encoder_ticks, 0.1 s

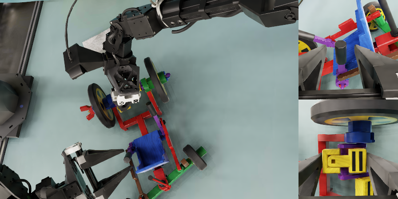R joints -9 29 -6 33 54 -50, -1 67 84, -38 32 -87, 88 43 -22, 50. L joints -46 27 26 -88 -74 68, -154 37 106, 55 -81 -21, -77 -38 -51, 34. Camera -244 -205 707, 34 29 -89, 10 -96 -27
1942,2381,1984,2420,2666,1477,50,1524,2356,2341,1051,1202,2826,34

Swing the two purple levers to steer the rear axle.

1942,2381,1984,2420,2666,1477,39,1532,2358,2338,1057,1208,2826,34
